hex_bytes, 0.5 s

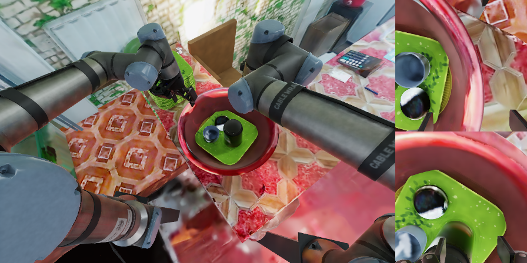R 138 579 398, -5 100 -7, 99 4 -15, 62. L -116 578 442, 15 98 -8, -88 17 45, 87. Camera 962, -9 88 46, 99 10 0

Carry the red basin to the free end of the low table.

471C7B757B59926A514AB800800800800800800000
